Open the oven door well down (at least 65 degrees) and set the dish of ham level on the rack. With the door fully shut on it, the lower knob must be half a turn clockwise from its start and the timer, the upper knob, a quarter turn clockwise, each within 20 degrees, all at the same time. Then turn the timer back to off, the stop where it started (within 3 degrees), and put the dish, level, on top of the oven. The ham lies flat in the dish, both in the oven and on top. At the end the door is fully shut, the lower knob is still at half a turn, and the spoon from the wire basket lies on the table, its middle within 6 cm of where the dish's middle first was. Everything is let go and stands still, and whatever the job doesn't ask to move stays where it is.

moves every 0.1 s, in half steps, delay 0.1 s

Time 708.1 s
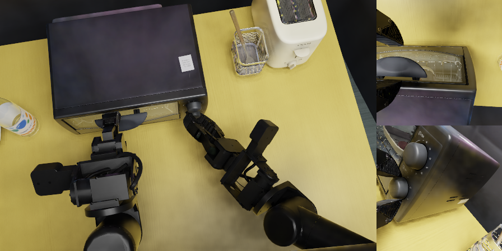C576 R505724314445539574567574511035e598655222 L464698299491582557488442581056e451652181

R500500500494502538490
R500500500494500540490
R500500500494500540490
R500500500494500538490
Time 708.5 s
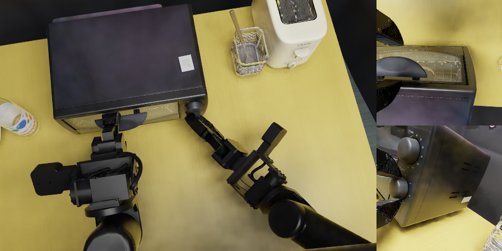C576 R505723314436525573542590507035e595656222 L464698299491582557488442581056e451652181

R500500500494500538490
R500500500494500540490
R500502500497500522490
Re499500512
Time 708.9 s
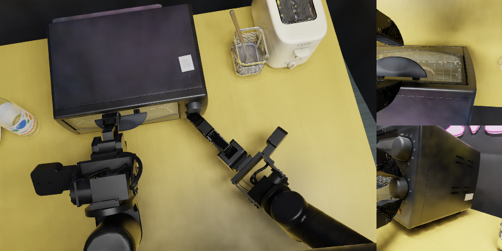C576 R505723314431510572517599503035e592656224 L464698299491582557488442581056e451652181

Re506500510
hold
hold
R500502500498500500520
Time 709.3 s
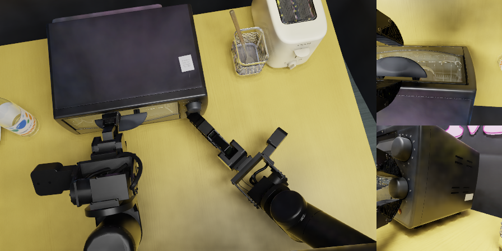C576 R505723314431509572516599503035e592657225 L464698299491582557488442581056e451652181

R500502500498500500520
R500500500500500500516
R498496500502500500506
hold
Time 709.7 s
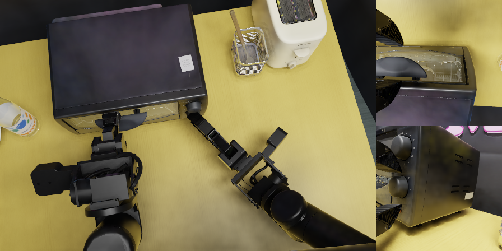C576 R505723314431509572516599503052e592656225 L464698299491582557488442581056e451652181

hold
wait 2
R502500492501500484500
R502500482505500466500
R503498478506500462500
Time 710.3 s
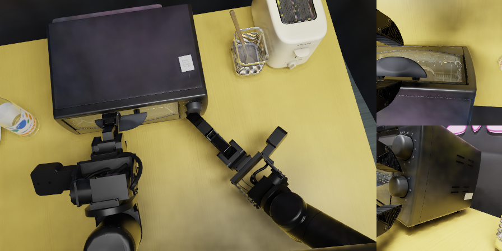C576 R505724313433515572525597504053e593656224 L464698299491582557488442581056e451652181

R500500480506500462500
R500498490506500462500
R499498494506500462500
R498496498506498462500
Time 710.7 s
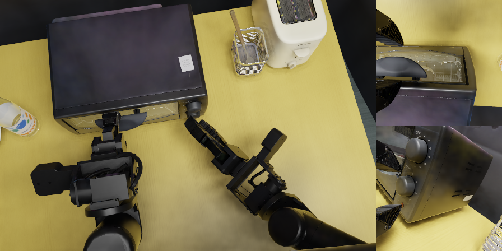C576 R506724311440531574552585508053e598655221 L464698299491582557488442581056e451652181

R498496498506498462500
R500494502508500463500
R498496500506500462500
R498498500506498462500
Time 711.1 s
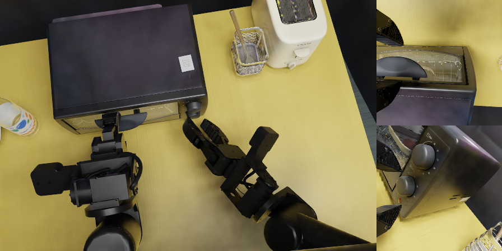C576 R506724310451544575575566511053e599655223 L464698299491582557488442581056e451652181

R496496499508498463500
R498498500506498462500
R494496499506498462500
R495494505508500463500
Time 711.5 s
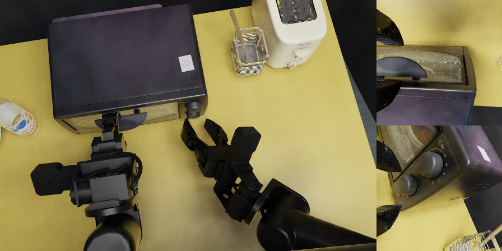C576 R507725310465553577590540514053e598655226 L464698299491582557488442581056e451652181

R493496505506500462500
R492496509506498464500
R491494514505498466500
R493494513505500477500
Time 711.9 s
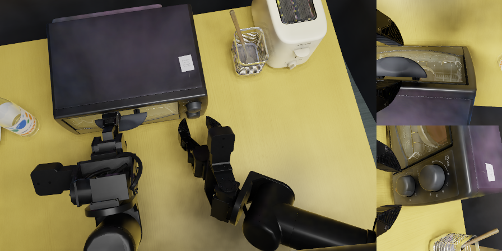C576 R507725311480557580598513515053e594656231 L464698299491582557488442581056e451652181

R493496513505500475500
R500502510506500464500
R494496509503498478473e478500528
R493498505501498496473e494498517
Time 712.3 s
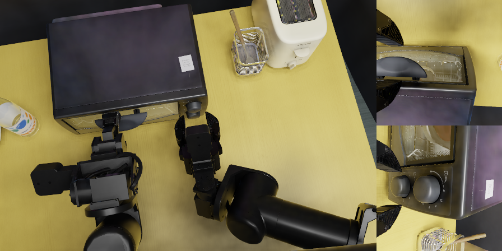C576 R506724313492557582599493515050e588656235 L464698299491582557488442581056e451652181

R502500502500500498479
R500502500500500500491
R500500500500500500491
R500502500500500500491
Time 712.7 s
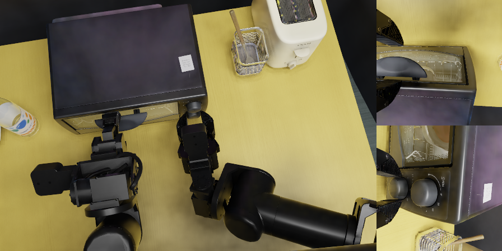C576 R506724314492557582598491515035e588656236 L464698299491582557488442581056e451652181

R500502500497500516490
R498502500495500534490
R498500500493500541490
R498500500494500540490
R498500500494500540490
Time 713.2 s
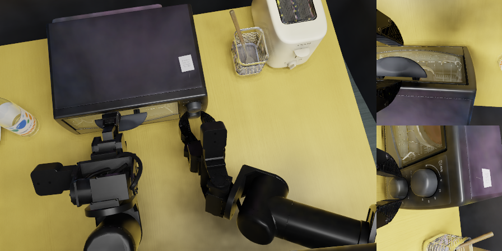C576 R506724314479556580598515515035e593656233 L464698299491582557488442581056e451652181

R498500500494500540490
R498500500494500540490
R498500500494500540490
R498500500494500540490
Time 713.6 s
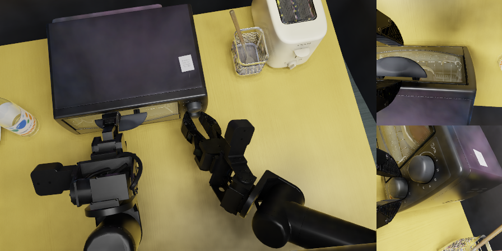C576 R505724314463552577589543514035e597655229 L464698299491582557488442581056e451652181

R498500500494500540490
R498500500494500540490
R498500500494500540490
R500500500494500538490
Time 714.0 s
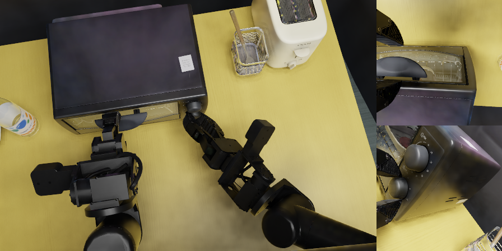C576 R505724314449542575572568511035e599655226 L464698299491582557488442581056e451652181

R498500500494500538490
R498500500494500538490
R498500500494500540490
R498500500494500540490
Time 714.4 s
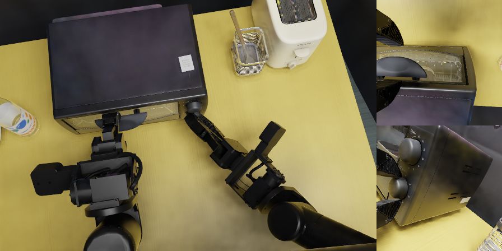C576 R505723314438528573549587508035e598655224 L464698299491582557488442581056e451652181

R498500500494500538490
R498500500494500538490
R498500500494500540490
R498500500494500540490
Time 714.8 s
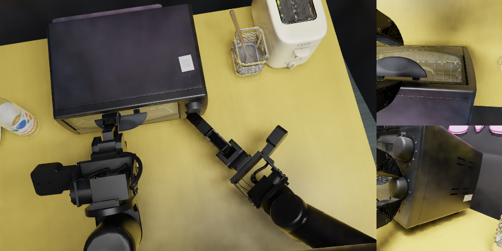C576 R505723314432512572522598504035e594656225 L464698299491582557488442581056e451652181

R500500500494500538490
R498500500495500522490
R498502500
hold
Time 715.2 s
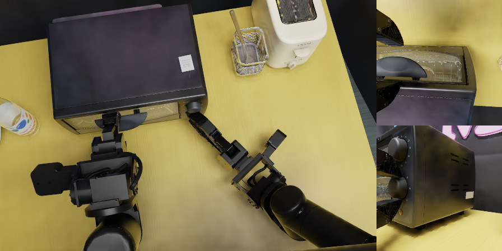C576 R505723314431501572501600500035e589657228 L464698299491582557488442581056e451652181

hold
R498502500500500500519
R498502500500500500519
R500500500500500500516
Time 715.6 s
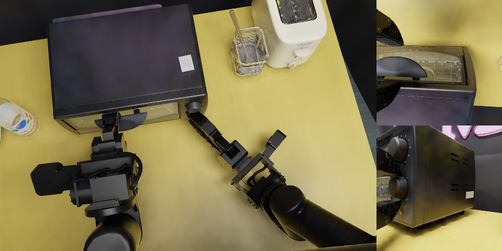C576 R505723314431501572501600500042e589657228 L464698299491582557488442581056e451652181

R500500500500500500507
hold
hold
hold
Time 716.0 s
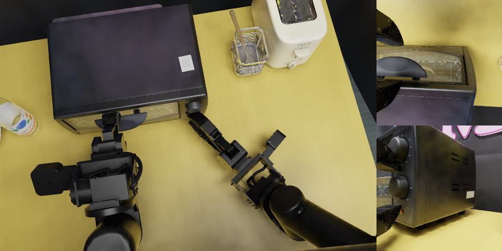C576 R505723314431501572501600500053e589657228 L464698299491582557488442581056e451652181

hold
R504500491504500482500
R504502480505500466500
R504498470506500462500
R502494470506500462500
R501488478506500462500
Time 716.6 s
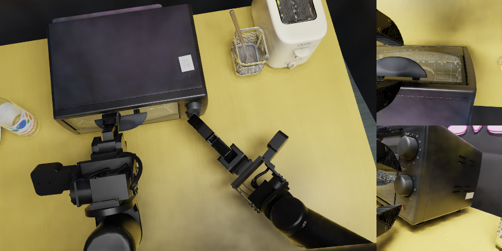C576 R506724311433515573526597504053e595656223 L464698299491582557488442581056e451652181

R499482484506498462500
R498472491508498465500
R499466496508500465500
R497462495506500462500
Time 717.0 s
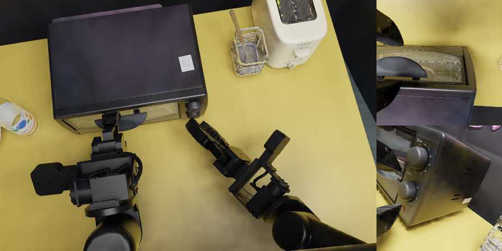C576 R506721309440531574553585508053e601654220 L464698299491582557488442581056e451652181

R495460493506498462500
R495458495508498465500
R495460497508498465500
R495466497506498462500
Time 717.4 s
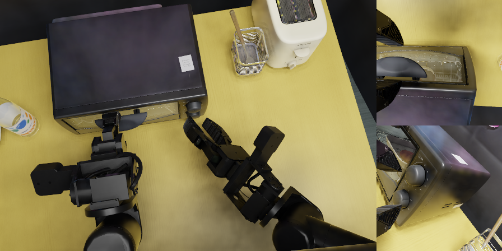C576 R507714308451543576575565511053e605653222 L464698299491582557488442581056e451652181

R496468499506498462500
R494474501506498462500
R493482503508498463500
R490486508508498465500
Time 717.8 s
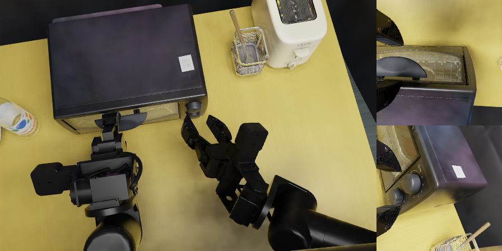C576 R508709308466553578591540513053e605653227 L464698299491582557488442581056e451652181

R490492510506498464500
R491492514505498468500
R491494514506498473500
R492494517505498475500
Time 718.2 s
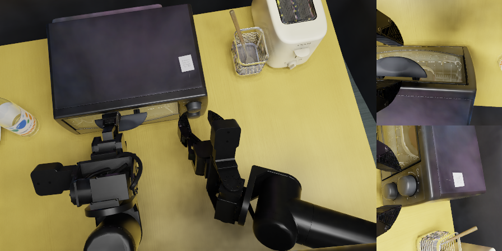C576 R507709311479557580598515515053e600654232 L464698299491582557488442581056e451652181

R492498509503498486500
R494496509504500480500e473504511
R498502508505500466500
R490498508502498480494
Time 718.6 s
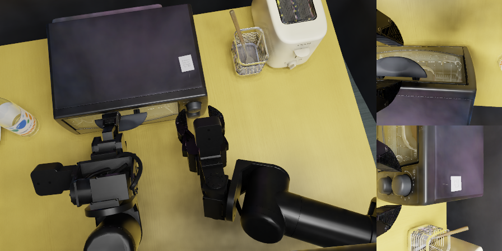C576 R507709313490557581599497515053e595655236 L464698299491582557488442581056e451652181

R493498505501498496494
R500502500500500500488
R500502498500500500488
R498502498500500500488
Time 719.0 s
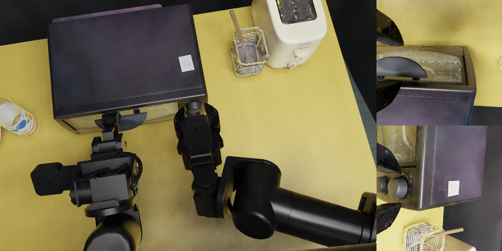C576 R506708314492557582598491515045e592655237 L464698299491582557488442581056e451652181

R498500498500500500488
R498500498500500500488
R500500500500500500490
R500500500500500500494
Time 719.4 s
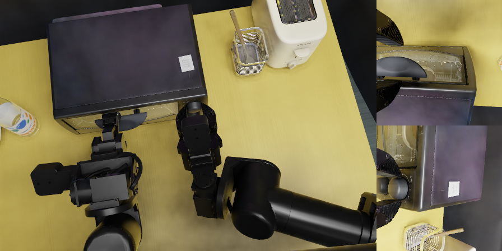C576 R506708314492557582598492515035e592655237 L464698299491582557488442581056e451652181

R500500500500500500494
R500500500497500516494
R498500500495500532504
R500500500494500538500
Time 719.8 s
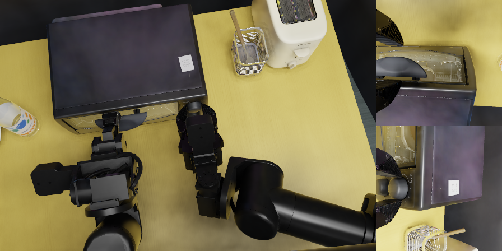C576 R506708314488557581599499515035e594655236 L464698299491582557488442581056e451652181

R500500498494500540500
R500500500494500540500
R500500500494500538500
R500500498494500538500
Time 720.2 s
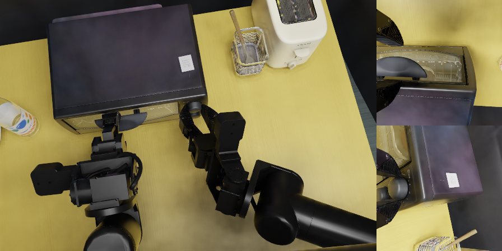C576 R505708314471555579595528515035e601654231 L464698299491582557488442581056e451652181

R500500500494500538500
R500500500494500538500
R500500500494500538500e507498467
R500500498494500538500e505498466
